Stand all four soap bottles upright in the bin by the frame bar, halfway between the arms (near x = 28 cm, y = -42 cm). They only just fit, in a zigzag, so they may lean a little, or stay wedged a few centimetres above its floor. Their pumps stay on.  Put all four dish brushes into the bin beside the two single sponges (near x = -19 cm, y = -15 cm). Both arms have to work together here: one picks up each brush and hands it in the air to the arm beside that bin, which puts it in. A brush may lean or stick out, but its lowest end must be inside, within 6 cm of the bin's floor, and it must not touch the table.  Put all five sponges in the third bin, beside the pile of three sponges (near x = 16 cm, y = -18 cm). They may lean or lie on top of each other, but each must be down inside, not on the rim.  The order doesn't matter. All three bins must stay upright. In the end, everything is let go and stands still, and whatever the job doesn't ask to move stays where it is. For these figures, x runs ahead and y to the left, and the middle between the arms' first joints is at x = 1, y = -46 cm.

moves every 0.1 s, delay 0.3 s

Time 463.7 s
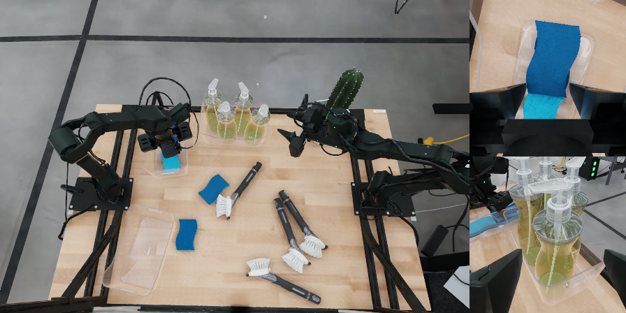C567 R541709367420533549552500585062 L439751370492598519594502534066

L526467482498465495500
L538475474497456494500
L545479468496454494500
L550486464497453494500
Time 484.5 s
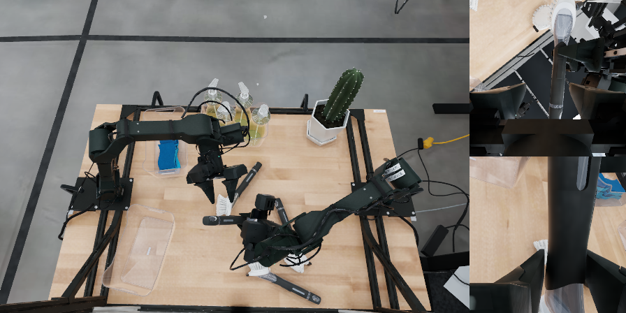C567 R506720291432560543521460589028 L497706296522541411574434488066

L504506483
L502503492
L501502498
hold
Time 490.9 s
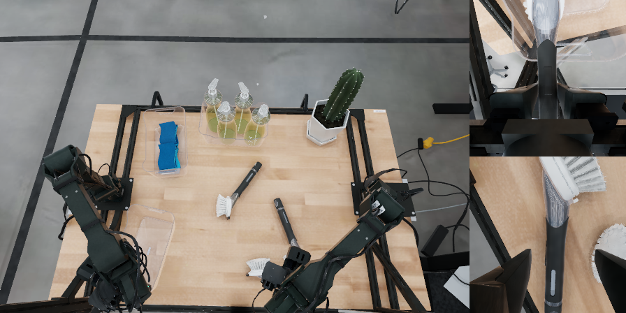C567 R540743248492600505541499591048 L418726240458580458587522456027

R500503499 L500503500
hold
hold
hold
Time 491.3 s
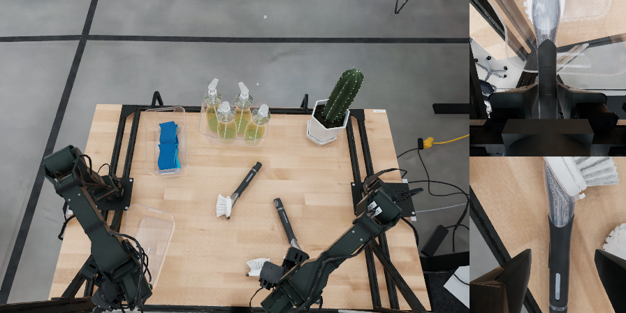C567 R540745247494600503543500590048 L417730240458580457587522456027

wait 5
R498511502 L500500500500500500516
R495523503500501500500 L500500500499500500516
R494532503 L500500500500500500514
R495535502
R497529501
R498521501
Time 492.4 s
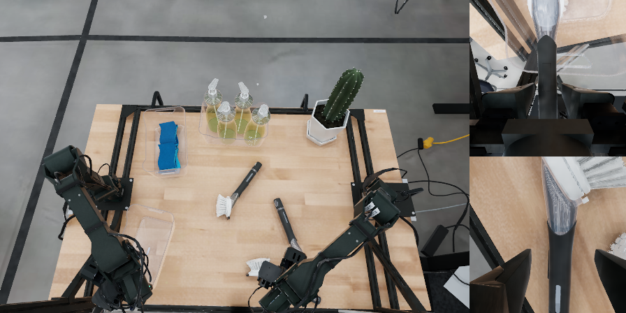C567 R539753248494600503544500590048 L417730240457580458587523456042

R499510500
R500504500
hold
hold
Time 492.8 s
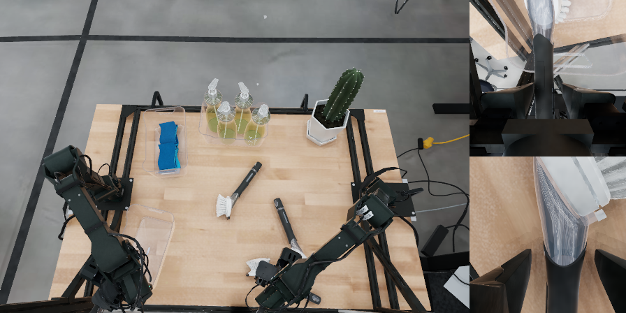C567 R538762249494600503544500590048 L417730240457580458587523456042

hold
R500500500500500500460
R500500500500500500460
R500500500500500500465
R500500500500500500473
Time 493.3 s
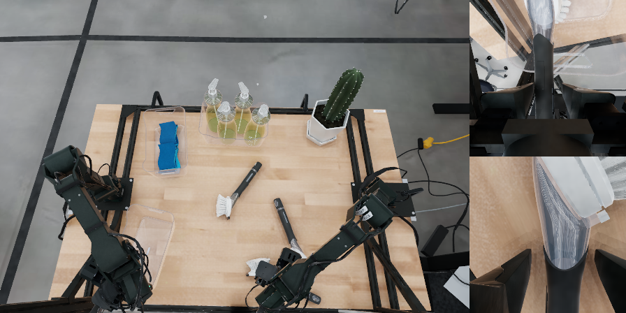C567 R538762249494600503544500590036 L417730240457580458587523456042

R500499500500500500473
R500500500500500500473
hold
hold
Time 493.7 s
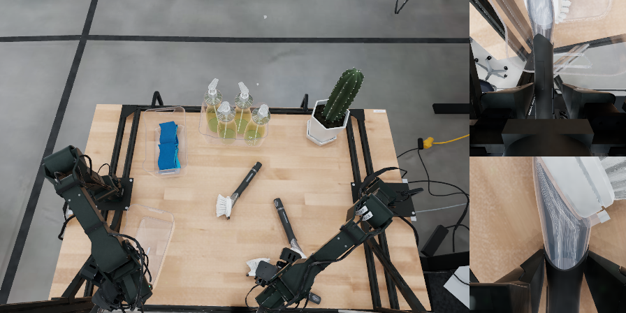C567 R538762249494600503543500590028 L417730240457580458587523456042

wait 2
R500490500 L504493504500500500516
R501481501 L508485509500500500516
R496470504498510505490 L520476515503499492510
R493464508496520509490 L530472519505497484500
R485463515494531514490 L546474521508495475500
R479466523492537516490 L556479522510494471500
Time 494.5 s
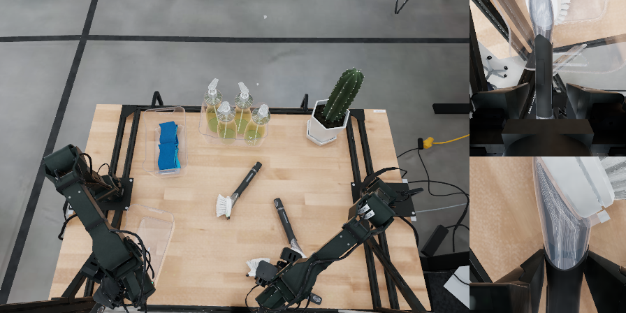C567 R538757249493600502544501590028 L420726243458581458587522456057

R475470527492539517490 L561485521512493469500
R473472528492539518490 L563487520512493469500
R474473528492538517490 L563488519511493469500
R473473529492538518490 L563489519511494470500
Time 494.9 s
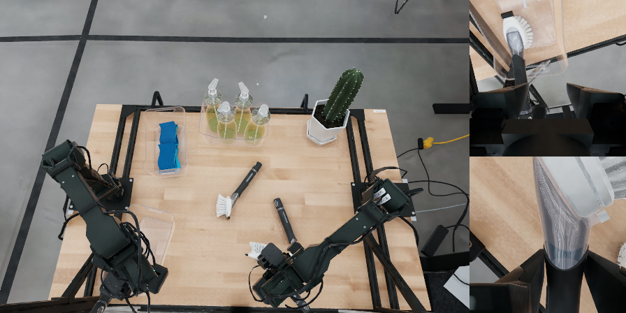C567 R529742257472596502580522556028 L441716252497595469593492464057

R473473529491538518490 L563490519512493470500
R473473530491538518490 L564490519512493470500
R476475526492534516490 L564493519512493469500
R479478523493530515490 L564495518511493469500
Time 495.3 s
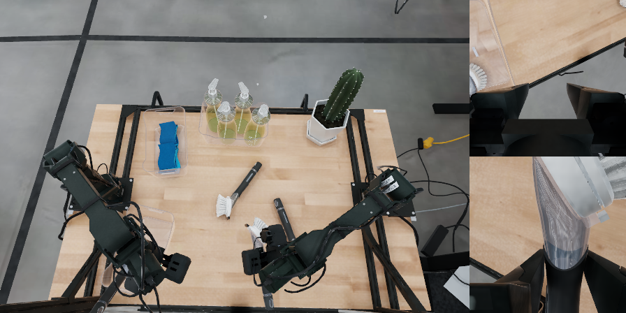C567 R518731268452587514588547508028 L465712259538591486585459468057

R484485519495523511490 L557501514510494473500
R487487514496518509490 L550507511510495476500
R492492509497511505490 L538512507506497486500
R496496504498507503490 L528514503502499495500
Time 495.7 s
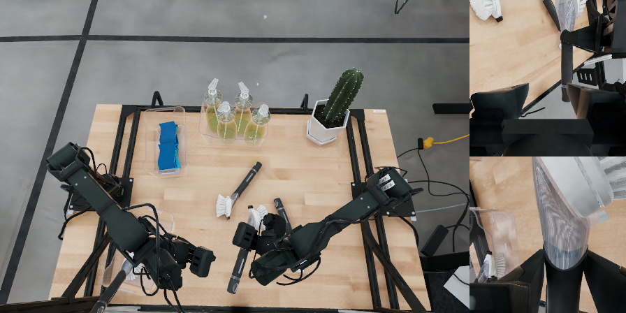C567 R508722278444577529571563468028 L490711266573569503565432466057

R499499501500503501490 L519512502
L515510501
L508504499
L503502499
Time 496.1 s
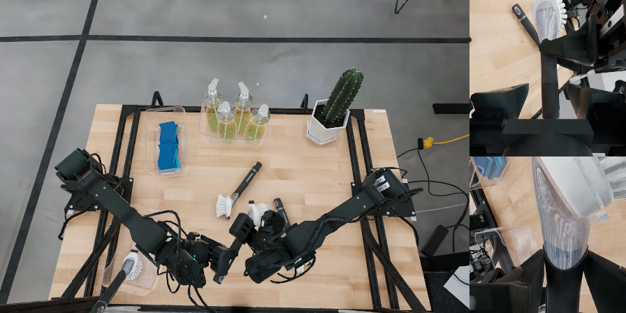C567 R506720280444575534563566459028 L502717268580559509558427464057

L500500499
hold
hold
hold
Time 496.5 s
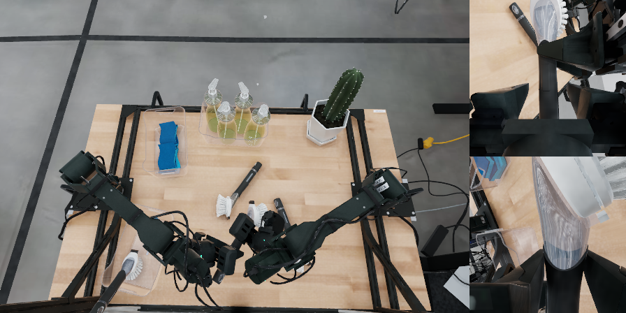C567 R506720280444575534563566459028 L504719268580559509558427464057

hold
L501500500500500500460
L500499499500500500460
L500499500500500499460
L501499500500500499468
L500500500500500500468
L500499500500500500468
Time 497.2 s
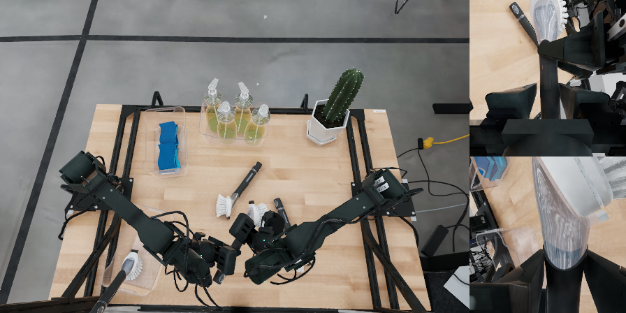C567 R506720280444575534563566459028 L504719268580559509558427464033

hold
hold
hold
hold
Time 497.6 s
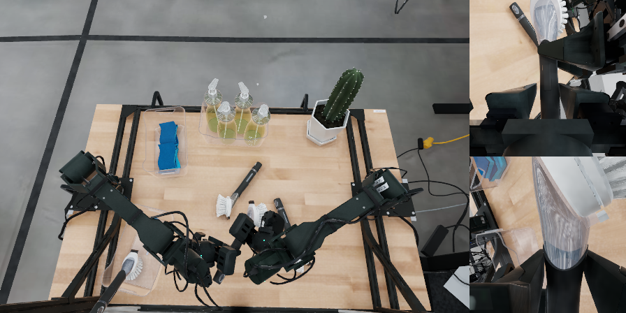C567 R506720280444575534563566459028 L504719268580559509558427464033

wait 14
R500500501500500500521
R500500500500500500521
R500501500500500500519
hold
hold
L500502501
hold
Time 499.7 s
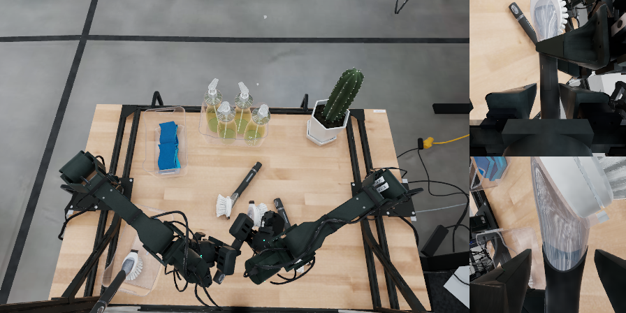C567 R506720280443575534563566459048 L504718268580559509558427464033

R502499500
R503497499
R506493497 L493508502499500502490
R509489494 L486514505499500503490
R512486494499498498500 L470514501497500510490
R515487494499496496500 L458510496494500515490
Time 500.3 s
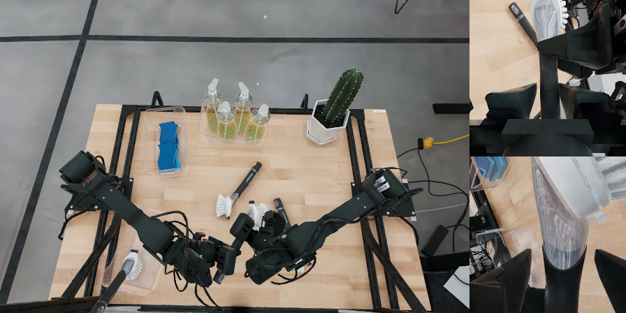C567 R507719280444575534564566460048 L504719268580559509558427464033

R517493495498492494500 L445501489493499520490
R518499496498490492500 L440495484492499521490
R522508500498487489500 L438489480492499521490
R524511502498486488500 L439487479492498521490
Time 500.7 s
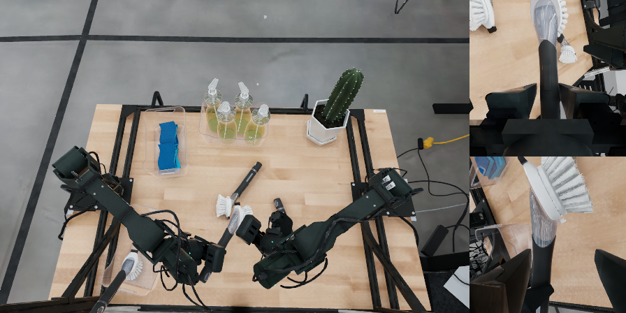C567 R513714277446578530568562462048 L488723267568573505571437469033

R529518504498483486500 L439485478493498521490
R531522505497482485500 L438484478492499521490
R532525505497481484500 L439487477492500521490
R531525506496482484500 L439488476491500521490
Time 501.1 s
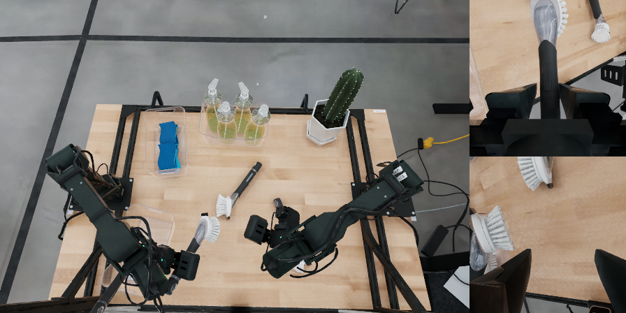C567 R523718278455588518584548475048 L464717259543590498587457477033

R531525507497482485500 L444495475490500521490
R531526506497482485500 L448500475489501521490
R527525506497483486500 L463512477488503518490
R525524505497484487500 L474522478487504516490
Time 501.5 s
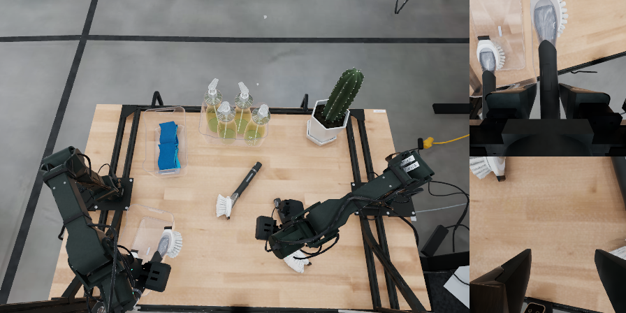C567 R536728280473596503596527496048 L440712249516598486596481482033

R520523504498487489500 L490529482491503510490
R516521503498488490500 L499532487495502505490
R511519501498490492500 L503527492
R507517500498492493500 L503520495
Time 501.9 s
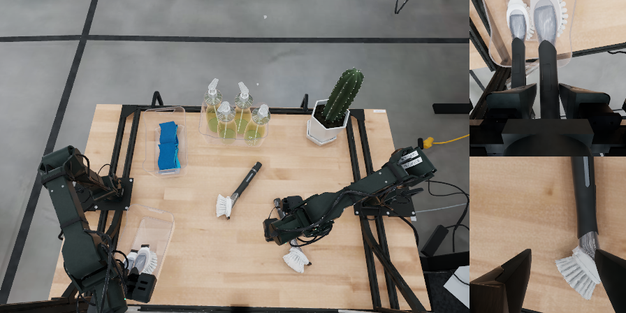C567 R547737282491600495598509516048 L430720241494595470598500480033

R504514500499496495500 L502515495
R502511499500497497500 L502515496
R501505499 L501509498
R501502500 L501504500
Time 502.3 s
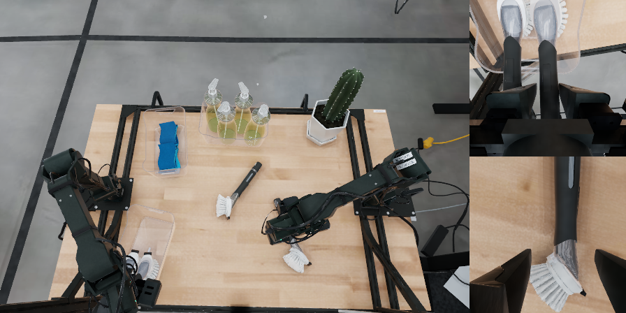C567 R550744283502600492596500527048 L431729238493595469598500479033

L500503501
L500502501
L501502501
L501502501
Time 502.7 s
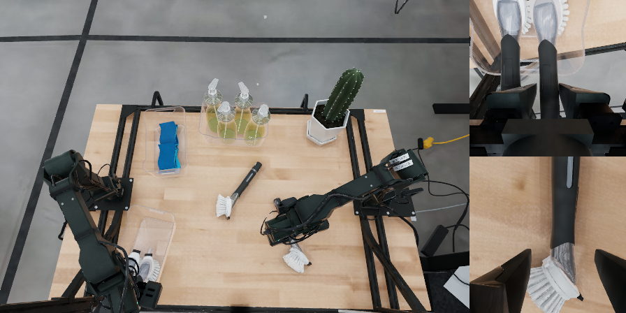C567 R551745283503600492596499528048 L431730237493594468598500479033

L501502501
L500502501
L501502501
L500502500
L501502501
L501502501
L500502501
R502512498 L500502501501500500514
R504524497500498501500 L500502501501500500510
R503532497 L501502501501500500509
R500534497
R499528497
R500521498
R499511499 L499498499
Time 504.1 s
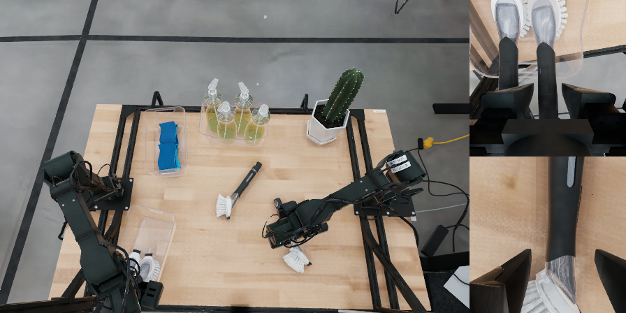C567 R552757282502600492596500530048 L431731238494595469598500479042

R500504500
hold
hold
hold
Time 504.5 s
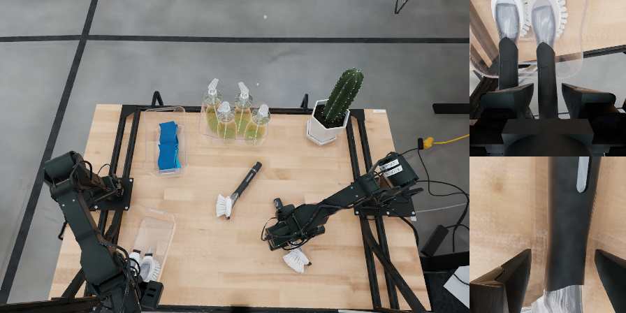C567 R552762281502600492595500530048 L431731238493595469598500479042

R500500500500500499460
R500500500500500499460
R500500499500500500465
R500500499500500500473
R500500499500499500473
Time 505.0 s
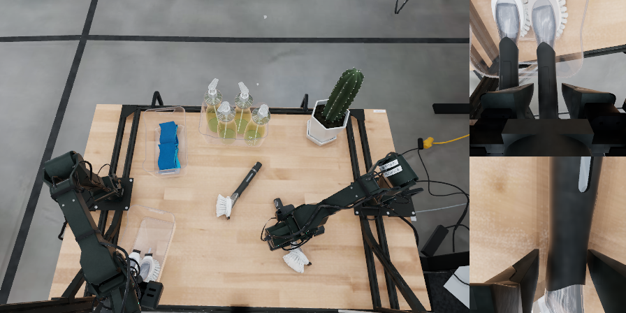C567 R552762281503600492595499530028 L431731238493595469598500479042

R500500499500500500473
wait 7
R500494501 L501490503500500500516
R500488501 L501480508500500500516
R498478501501498502490 L508471516497489507510
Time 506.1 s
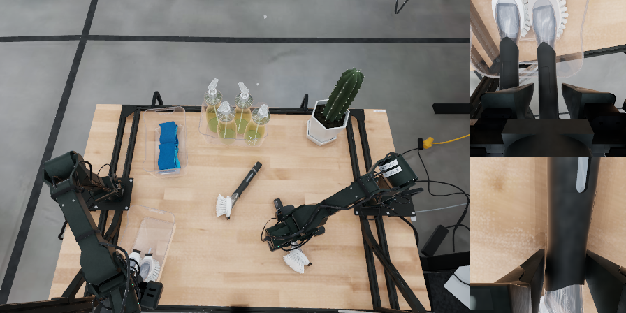C567 R552762281503600493595499530028 L431731238493595469598500479042

R497472500503495503490 L515467522494478514500
R489468502508490506490 L528470531492467520500
R481467503512485508490 L537475537491463523500
R471467504515481510490 L545480541490461525500
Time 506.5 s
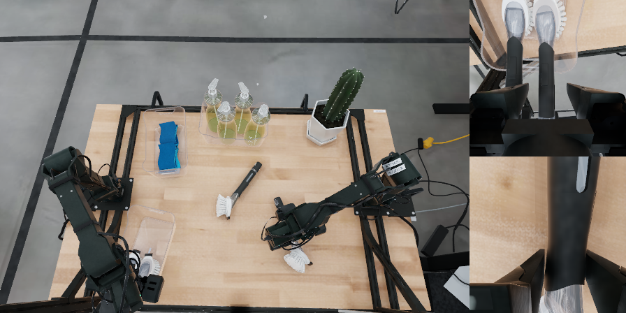C567 R551755281502600494595500532028 L435721243490593464599508493058

R465469505517479511490 L546482543490461526500
R462470506518479512490 L548484543490461525500
R461471506518479511490 L549486543490462525500
R460472506518479511490 L550486542490462525500
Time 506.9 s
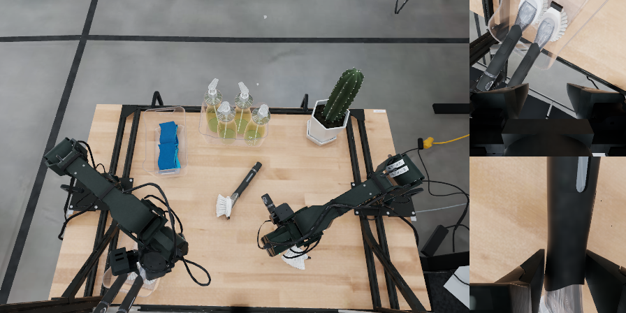C567 R541742283489599512583502555028 L452712260485582445582541540058

R459472505518479511490 L550487543490461525500
R462473505516480510490 L550487541490461525500
R465475504515481510490 L551488541489461526500
R470479503513484509490 L549491535489462526500
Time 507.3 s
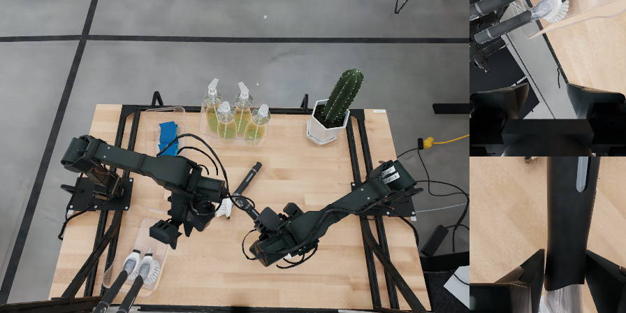C567 R527733285471592527566498576028 L470707275492571430539567563058

R474482503512487507490 L547493530489462525500
R480484502509490506490 L538500516490467522500
R483487502508491505490 L529505505491471519500
R489493501505494503490 L518511489494483512500
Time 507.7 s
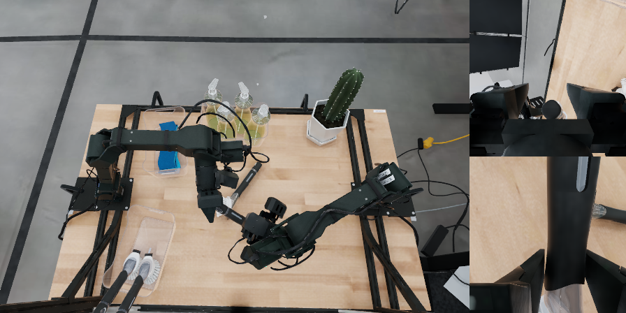C567 R512724286451580534543488589028 L492703292514560421471579554058

R494496502503497501490 L512514481497493506500
R498498501 L507514481
R499498500 L505512486
L503506493
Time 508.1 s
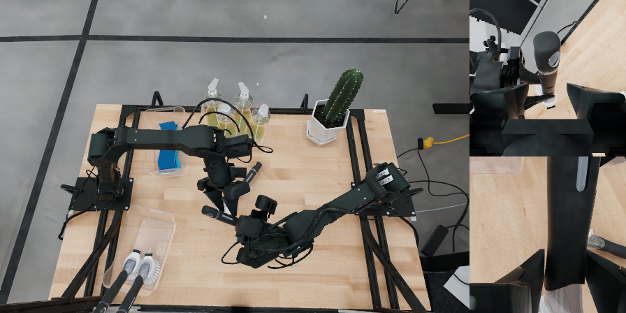C567 R507721287445575535535483592028 L500707290525556421444575536058

L501503498
L500501500
hold
hold
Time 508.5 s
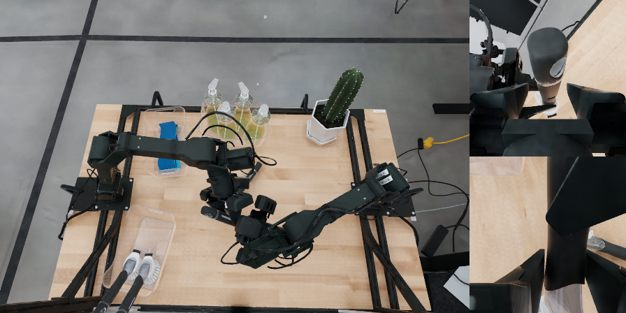C567 R507721287444575535535483592028 L502710286525557421444575536058

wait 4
L500501500500499500460
L500501500500499500460
L499501500500500500460
L499499500500500500473
L500499500500500500473
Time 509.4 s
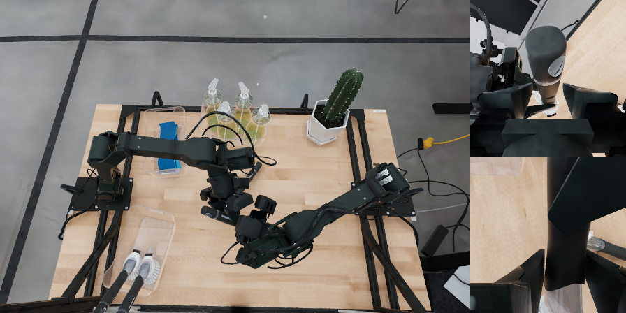C567 R507721287444575535535483592028 L502710286525557422444575536028

L499499500500500500473
hold
hold
hold
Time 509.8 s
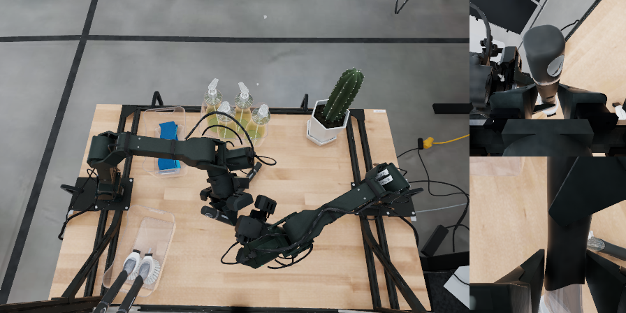C567 R507721287444575536535483592028 L502710286525557422444574536028

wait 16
R500500500500500500521
R500499499499500501521
R500501500500500500519
hold
hold
hold
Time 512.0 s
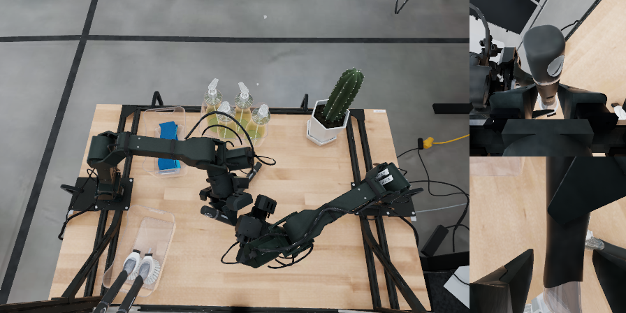C567 R507720287444575535535483592046 L501710287525557422443574536028

hold
R501498500
R502497499
R505493496 L495506503501503498490
R509489494 L489513506503506497490
R511487496500498499500 L479515509508517490490
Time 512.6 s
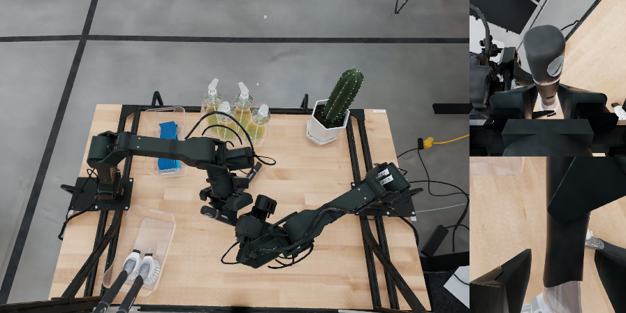C567 R507720287444575536535482592048 L501710287525557422443574536027

R510487496499496498500 L472514510512526483490
R508492500500492495500 L464510510515534478490
R506496504501489494500 L461507510517537477490
R503502510501486492500 L459503510517539477490
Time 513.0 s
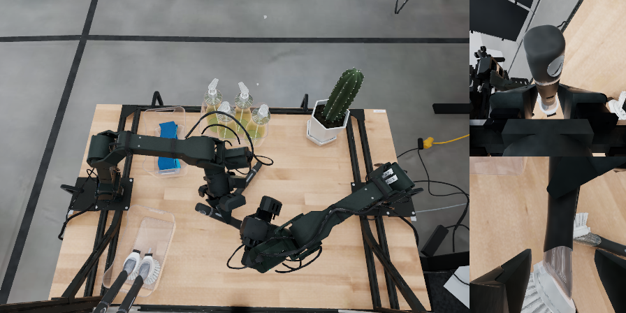C567 R511716285444576535533482593048 L496714289518560422458576549027

R501506514501483491500 L458501510517539477490
R498512521501480489500 L459500510516539477490
R496515526502479488500 L459500510517540477490
R495519529502478487500 L459500510516540477490
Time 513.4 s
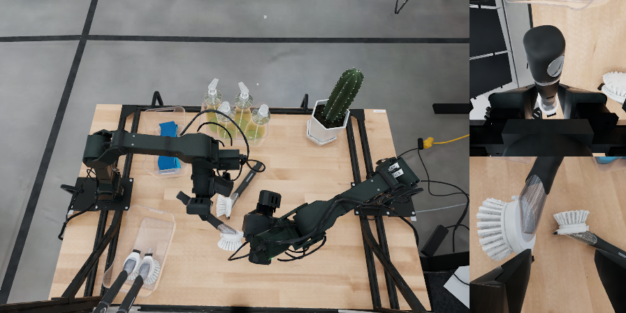C567 R513715287447581526516479597048 L480715292500574432515567573027

R495521530502477487500 L459499510516540478490
R495522532502477487500 L460500510517540480490
R494522532502477487500 L461500510518541480490
R494522532502477487500 L466502511519541483490
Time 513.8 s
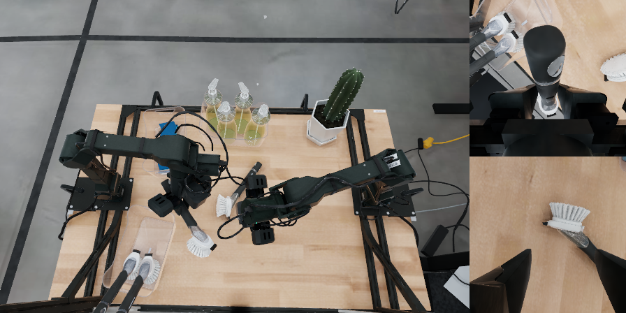C567 R511722300458590511480479596048 L461714296494589455576533556027

R494523531501477486500 L469503511520540486490
R495521527501478488500 L480510510523536492490
R496521525501480489500 L490516510526531495490
R496520519501483491500 L499524506521520497490
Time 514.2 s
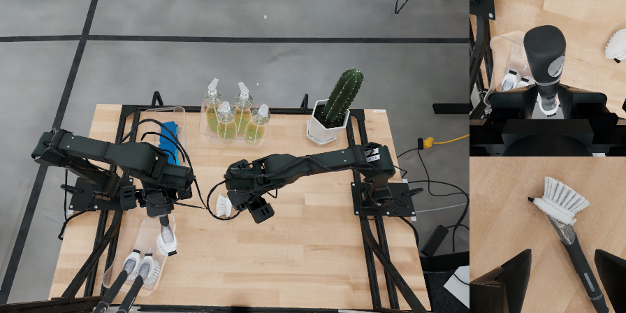C567 R509731313474596500447485584048 L447714299498598482600503507027

R497519515501485491500 L505529503514512498490
R497518509501488493500 L505527501506505499490
R498516506500489494500 L504523501
R498513503500493496500 L503519500
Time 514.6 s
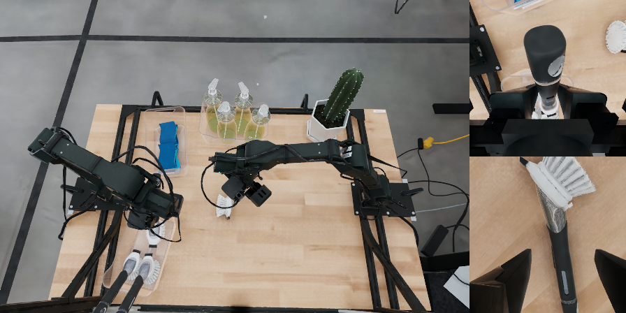C567 R508740321488599496427494568048 L444722301501600510597501476027

R500510502500496497500 L502517500
R499505501 L501510501
L501503500
hold
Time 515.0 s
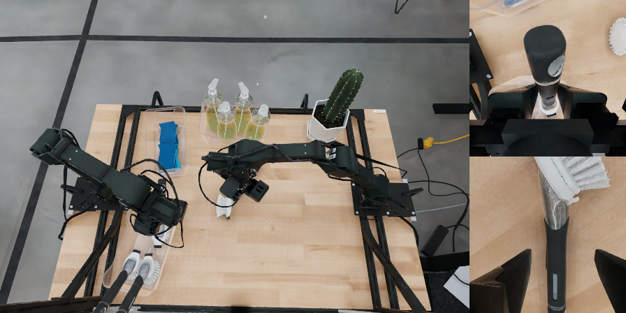C567 R508745323495600495420499560048 L446730301502599512597501474028

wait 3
R501512499500499500500 L500501501500500500515
R503524498 L499501501500500500515
R502532497500498500500 L500500501500500500514
R499534497
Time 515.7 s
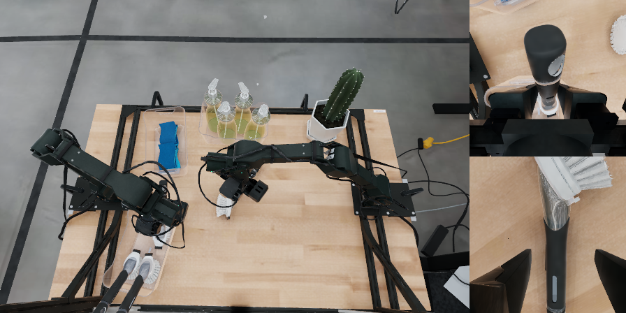C567 R508746323495600495420499559048 L446731301502599511597501474028

R499528498
R499521499
R499510499
R500504500
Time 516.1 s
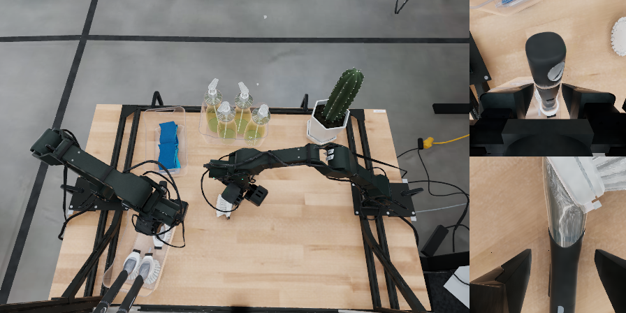C567 R509759322495600495418499558048 L446731302502599512597501474042

hold
hold
hold
hold
